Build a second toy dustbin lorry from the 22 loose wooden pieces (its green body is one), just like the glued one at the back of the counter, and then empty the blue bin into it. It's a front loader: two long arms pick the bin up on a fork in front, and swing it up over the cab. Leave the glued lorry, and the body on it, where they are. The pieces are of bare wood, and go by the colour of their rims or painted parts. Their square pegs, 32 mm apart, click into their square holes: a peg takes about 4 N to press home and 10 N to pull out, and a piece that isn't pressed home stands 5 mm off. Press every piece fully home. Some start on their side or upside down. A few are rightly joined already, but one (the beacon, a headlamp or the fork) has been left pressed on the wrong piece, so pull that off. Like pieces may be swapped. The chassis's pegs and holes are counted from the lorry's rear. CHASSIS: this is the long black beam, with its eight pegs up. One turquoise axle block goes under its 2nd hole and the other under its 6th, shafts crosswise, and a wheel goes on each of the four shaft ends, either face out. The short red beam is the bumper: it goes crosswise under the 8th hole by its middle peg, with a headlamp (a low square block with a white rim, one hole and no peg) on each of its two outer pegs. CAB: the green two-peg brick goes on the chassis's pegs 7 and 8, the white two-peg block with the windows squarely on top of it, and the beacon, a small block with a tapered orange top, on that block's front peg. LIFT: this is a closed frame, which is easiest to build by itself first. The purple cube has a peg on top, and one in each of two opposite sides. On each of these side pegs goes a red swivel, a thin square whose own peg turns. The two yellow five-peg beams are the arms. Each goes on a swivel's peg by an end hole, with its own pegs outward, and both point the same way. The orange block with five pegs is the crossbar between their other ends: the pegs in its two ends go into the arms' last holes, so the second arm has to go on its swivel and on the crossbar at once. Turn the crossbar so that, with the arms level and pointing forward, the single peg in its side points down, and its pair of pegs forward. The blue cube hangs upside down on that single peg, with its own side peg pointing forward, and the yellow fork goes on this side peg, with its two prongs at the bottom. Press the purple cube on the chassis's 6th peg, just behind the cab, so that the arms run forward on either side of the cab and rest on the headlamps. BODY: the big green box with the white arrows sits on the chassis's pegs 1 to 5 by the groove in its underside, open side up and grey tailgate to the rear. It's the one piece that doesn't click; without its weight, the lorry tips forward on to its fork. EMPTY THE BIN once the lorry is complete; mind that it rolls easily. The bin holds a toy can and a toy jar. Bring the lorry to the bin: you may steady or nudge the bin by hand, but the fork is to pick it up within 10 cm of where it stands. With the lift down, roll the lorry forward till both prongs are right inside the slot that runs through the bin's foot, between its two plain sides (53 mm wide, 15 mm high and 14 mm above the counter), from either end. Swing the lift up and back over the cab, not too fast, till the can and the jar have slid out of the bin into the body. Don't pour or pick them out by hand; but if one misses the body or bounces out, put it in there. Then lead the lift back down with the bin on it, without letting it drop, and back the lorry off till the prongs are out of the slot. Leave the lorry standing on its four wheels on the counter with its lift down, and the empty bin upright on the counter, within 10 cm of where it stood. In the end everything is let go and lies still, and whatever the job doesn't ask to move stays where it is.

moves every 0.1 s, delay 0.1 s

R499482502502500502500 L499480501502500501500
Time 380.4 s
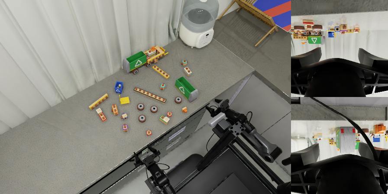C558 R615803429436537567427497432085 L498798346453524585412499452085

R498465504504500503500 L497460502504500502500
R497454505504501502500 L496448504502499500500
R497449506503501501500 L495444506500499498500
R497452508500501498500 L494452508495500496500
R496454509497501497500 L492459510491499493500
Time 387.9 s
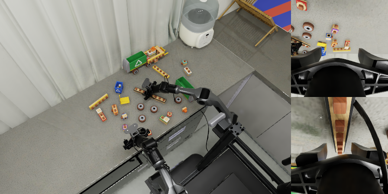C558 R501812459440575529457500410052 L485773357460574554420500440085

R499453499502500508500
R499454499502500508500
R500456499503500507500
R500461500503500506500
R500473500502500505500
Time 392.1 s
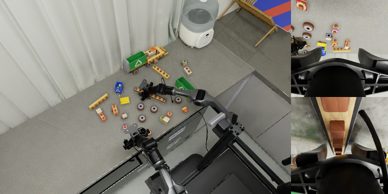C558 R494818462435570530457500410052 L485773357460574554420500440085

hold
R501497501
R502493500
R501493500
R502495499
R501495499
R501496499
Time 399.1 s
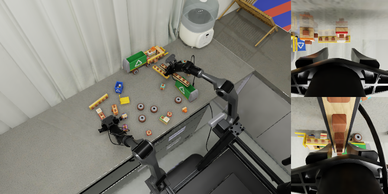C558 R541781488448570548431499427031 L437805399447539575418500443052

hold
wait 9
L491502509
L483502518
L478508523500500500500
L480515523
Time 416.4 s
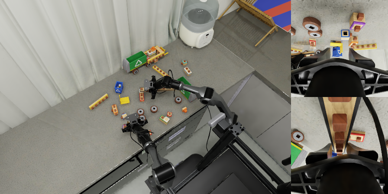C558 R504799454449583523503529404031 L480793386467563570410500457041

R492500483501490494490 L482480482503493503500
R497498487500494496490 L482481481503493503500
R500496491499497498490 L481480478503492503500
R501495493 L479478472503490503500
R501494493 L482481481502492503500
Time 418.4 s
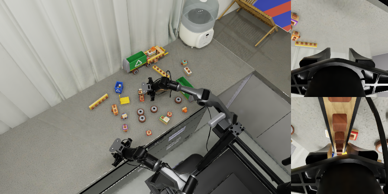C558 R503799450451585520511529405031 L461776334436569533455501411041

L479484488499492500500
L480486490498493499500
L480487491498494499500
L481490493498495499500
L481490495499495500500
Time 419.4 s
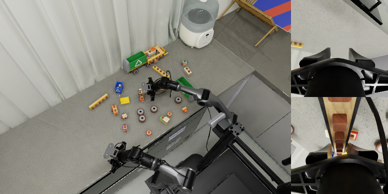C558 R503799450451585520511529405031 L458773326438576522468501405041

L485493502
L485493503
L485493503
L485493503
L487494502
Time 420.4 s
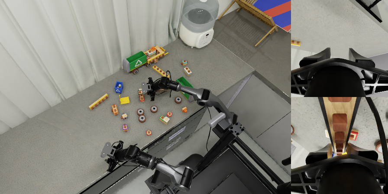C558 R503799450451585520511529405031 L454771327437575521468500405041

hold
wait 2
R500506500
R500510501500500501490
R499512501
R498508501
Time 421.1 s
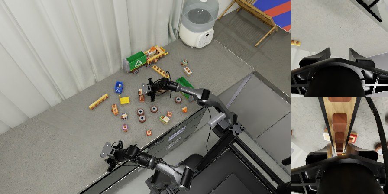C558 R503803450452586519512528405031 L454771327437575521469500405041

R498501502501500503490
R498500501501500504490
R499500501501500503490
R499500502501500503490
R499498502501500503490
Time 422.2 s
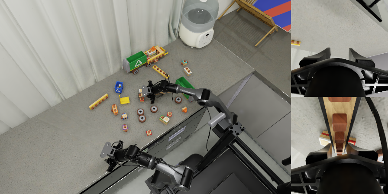C558 R503807450450585519512528405031 L454771327437575521468500405041

R500495502
R500496502
R500498502
hold
hold
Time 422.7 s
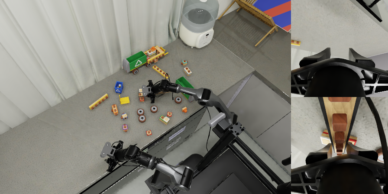C558 R503806450449584519512529405031 L454771327437575521468500405041

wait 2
R501500501
R502500502
R503500503
R503499503
R503499503
R503499503
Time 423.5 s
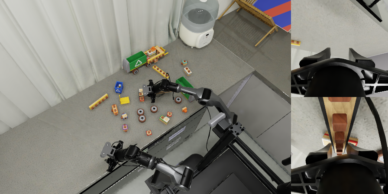C558 R504806452450584520511529405031 L454771327437575521468500405041

R502499502
hold
R501501502496499504490
R502503503491499508490
R502505504488500511490
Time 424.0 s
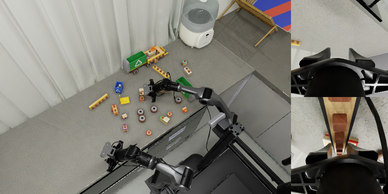C558 R505806453446583516510525404031 L454771327437575521468500405041

R503505505487500512490
R502505504486499512490
R501505503486499512490
R499502500490499509490
R499503499490500509490
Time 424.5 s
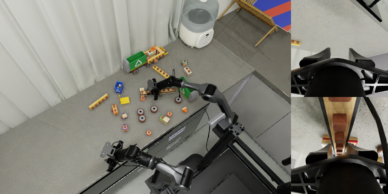C558 R507809455435576502507509401031 L454771327437575521468500405041

R499504498488500509490
R499503498490499508490
R498502497493499505490
R498502495496500503490
R498504494496500501490
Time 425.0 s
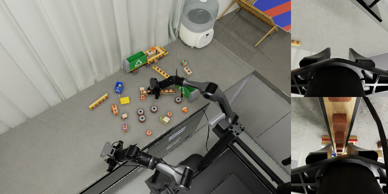C558 R507809457429570497507503400031 L454771327437575521468500405041

R498505494496500500490
R497505493496499500490
R497506493496499501490
R497506493496499500490
R498506493496499500490
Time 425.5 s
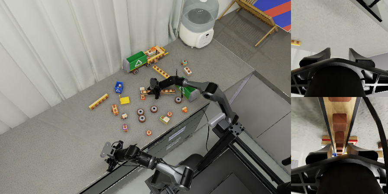C558 R507810457428570498507504400031 L454771327437575521468500405041

R498506493495500500490
R498506493495500500490
R498506493495500500490
R499506494496499500490
R499506495497499499490
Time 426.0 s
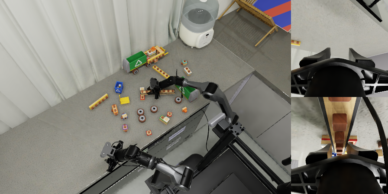C558 R507809456427569497506502400031 L454771327437575521468500405041

R500506495
R501506496
R501506496
R501506496
R501505497
R501505497
R500505498
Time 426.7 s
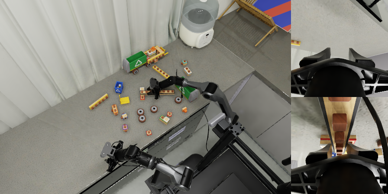C558 R507809456427569496506500400031 L454771327437575521468500405041

R500504498
R501504498
R501504499
R501504500
R501504499
R501504499
R501503499
R501503500
R501503500
R501503500
R501503500
R501503500
R501503500
R501502500
R501502500
R501502500
R501502499
R500502499
R503511498499497497490
R506519497499494495490
R508524496499491494490
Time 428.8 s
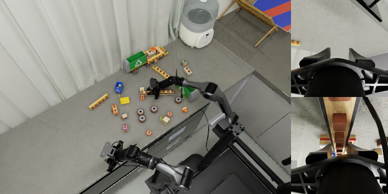C558 R507809456428569495508501400031 L454771327437575521468500405041

R510529496498490492490
R510528494497495490490
R510526492496501487490
R509527490497505493490
R509529489499506499490
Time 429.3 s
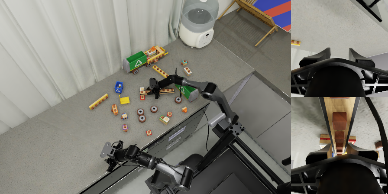C558 R507809456429570496508503400031 L454771327437575521468500405041

R510530490495506499490
R510528492490506496490
R509527493492500492490
R509526494496496491490
R509526494499492491490
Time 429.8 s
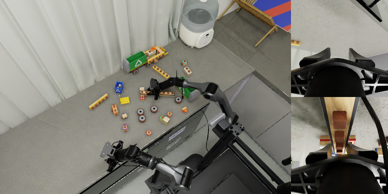C558 R507810455427568498503500400031 L454771327437575521468500405041

R509526494498491492490
R505517496498495495490
R502508498498499498490
R501506499497501500490
R499504500498502501490
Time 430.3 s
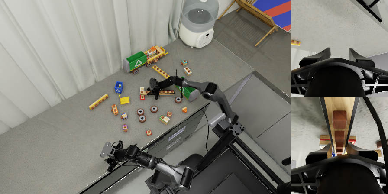C558 R507810456428569496507502400031 L454771327437575521468500405041

R500504500
R500505499
R500505499
R500505499
R501505500
R501505500
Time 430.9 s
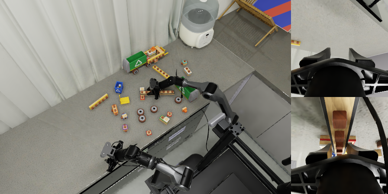C558 R507810456428569496507501400031 L454771327437575521468500405041

R501505500
R501505500
R501505499
R500505499
R501505499
R501504500
R501505500
R504513498498496497490
R508521496498492494490
R510528495497489491490
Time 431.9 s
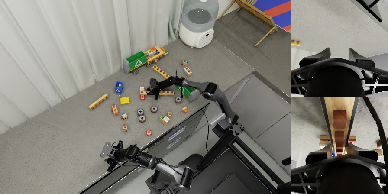C558 R506810456427569495509502400031 L454771327437575521468500405041

R513534496497487490490
R513532493496494486490
R513531490496501483490
R512533487498506491490
R512535486500508500490
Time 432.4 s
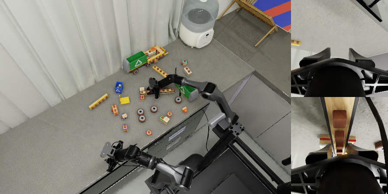C558 R506810456431572494510502401031 L454771327437575521468500405041

R513535488495508499490
R513533489487508495490
R512532490489501490490
R512532491494495488490
R512531492497490489490
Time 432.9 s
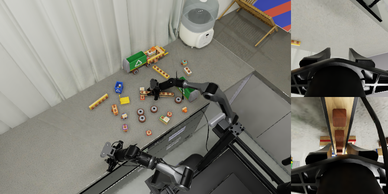C558 R507810455427568499501500400031 L454771327437575521468500405041

R512531493498488490490
R507519495498493494490
R502507497498498498490
R500504499498500500490
R498501501499501501490
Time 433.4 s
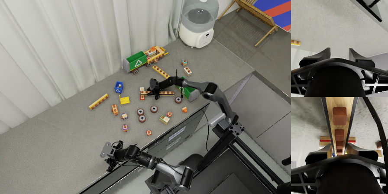C558 R507810455428569496507501400031 L454771327437575521468500405041

hold
R499502500
R499502500
R499502500
R499502500
R499502500
R499502500
R499502500
R499502500
R499502500
R499502500
R499502500
R499502500
R500503500498500502490
R501503499498500504490
R502503500498500506490
R503502500499500506490
R503502500499500504490
R502503499
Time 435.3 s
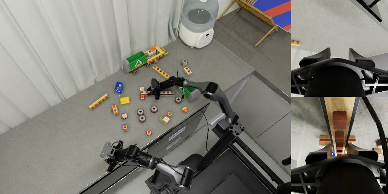C558 R507810455423564495507501400031 L454771327437575521468500405041

R502503499
R502503499
R502503500
R502503500
R502503499
R502503499
R502503499
R502503500
R502503499
R502503499
R502503500
R502503500499500499521
R502503499499500499521
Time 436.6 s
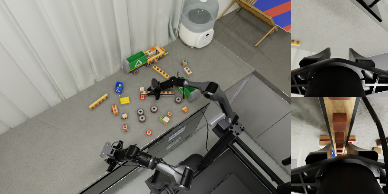C558 R507811455423564495507500400034 L454771327437575521468500405041

R502502499499500499517
R497483503501501503500
R495477504502501505500
R495478504502500505500
R495479504502500504500
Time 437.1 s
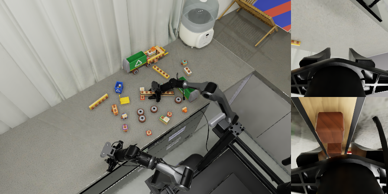C558 R509816454426567492508498400051 L454771327437575521468500405041

R496481503502501504500
R497487503501501503500
R499494503
R499499503
R500500502
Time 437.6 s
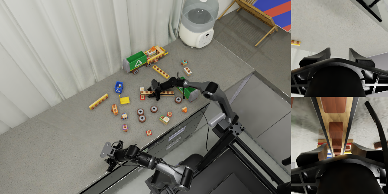C558 R508812455424565493508499400051 L454771327437575521468500405041

hold
hold
hold
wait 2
R506491501
R512481501
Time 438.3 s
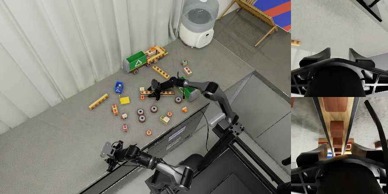C558 R508812455424564494508499400051 L454771327437575521468500405041

R517472500501499499500
R520470498502497498500
R522480493506491494500
R523490489509486492500
R525499486512482490500
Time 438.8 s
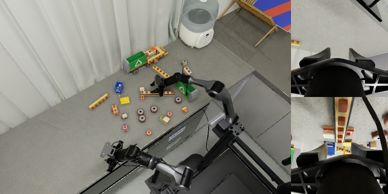C558 R514799455425566494514506401051 L454771327437575521468500405041

R527503484513481489500
R529506482514481489500
R529508481514482490500
R530510481513481490500
R530511480513481490500
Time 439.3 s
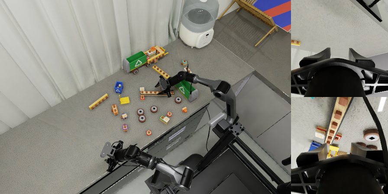C558 R525797450435575490540523411051 L454771327437575521468500405041

R531512479513481489500
R531514479513481489500
R531515477513481489500
R531517476513481489500
R531518476513481488500
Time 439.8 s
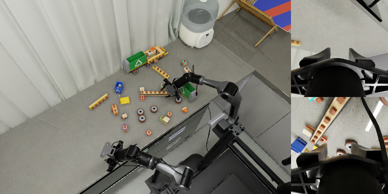C558 R537796442445583491563534430051 L454771327437575521468500405041

R531519477513481488500
R531520477513481488500
R532521477513480488500
R532522478514480487500
R532523478514481487500
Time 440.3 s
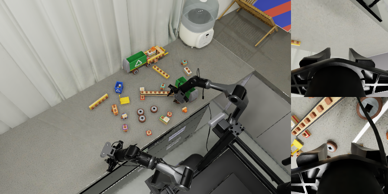C558 R549797434455589496581539457051 L454771327437575521468500405041

R532523479514481487500
R532523481514481487500
R531523482514481487500
R530524483515481487500
R530524484515481487500
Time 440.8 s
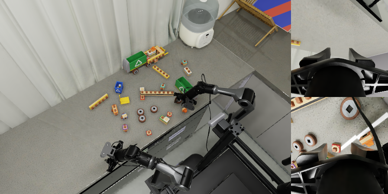C558 R562799425465593504592536486051 L454771327437575521468500405041

R530524485516480486500
R528523486516480486500
R528524487516480486500
R527524489516481486500
R525523491515482486500
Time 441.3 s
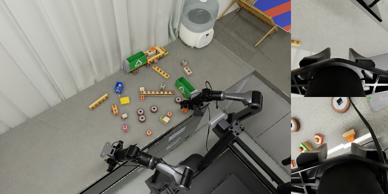C558 R572801417471594515595527516051 L454771327437575521468500405041

R520522495512486487500
R518521497511488488500
R517521498511489488500
R516521500511490488500
R514521501510491487500
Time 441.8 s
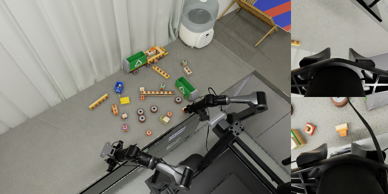C558 R577802413472594522592520533051 L454771327437575521468500405041

R512520503509492488500
R512519503511490488500
R513519503513488487500
R513519504514487486500
R511518506511490487500
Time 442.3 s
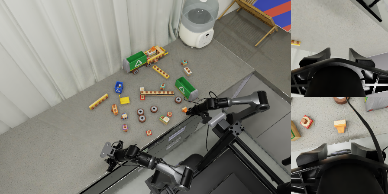C558 R580803411474593527588512545051 L454771327437575521468500405041

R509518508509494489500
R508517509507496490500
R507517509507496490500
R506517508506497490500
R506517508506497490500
